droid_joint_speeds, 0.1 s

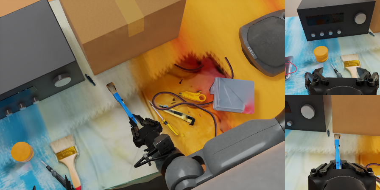R joints -37 48 -65 112 60 9 69, 359 -64 58, 77 13 -63, 16 -99 -1, 14. L joints 112 -74 -32 -123 -7 19 0, 283 225 99, 79 -10 -61, -14 -99 -2, 89. Camera 125 16 1120, 26 -13 -96, -45 -90 0

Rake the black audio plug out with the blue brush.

[-0.23, -0.07, -0.14, -0.18, -0.50, 0.41, -0.07, 1.00, 0.00, 0.00, 0.00, 0.00, 0.00, 0.00, 0.00, 0.00]
